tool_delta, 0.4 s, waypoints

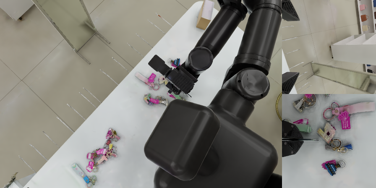R 158 939 199, 14 98 15, 66 -21 72, 3. L -413 754 -206, -42 58 69, 86 1 51, 103. Camera 1007, 0 99 16, 100 0 0

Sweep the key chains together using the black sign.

R495445488500501497497
